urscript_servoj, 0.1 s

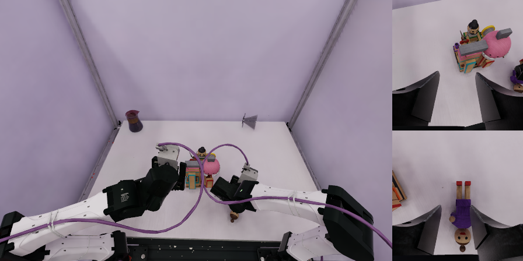R joints 56 81 45 -43 48 79, 224 -159 76, 68 -30 -67, -44 -90 -5, 49. L joints -67 57 55 -29 -48 -24, 223 101 263, 91 -24 -34, -25 -97 0, 61. Camera -126 16 825, 70 2 -71, 2 -100 -1
servoj([0.9710, 1.4218, 0.7814, -0.7425, 0.8294, 1.3815]) # right
rq_move(108) # right
servoj([-1.1612, 0.9936, 0.9587, -0.5066, -0.8370, -0.4194]) # left
rq_move(72) # left

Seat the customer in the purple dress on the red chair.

servoj([0.9522, 1.4236, 0.7459, -0.7002, 0.8425, 1.3381]) # right
rq_move(74) # left
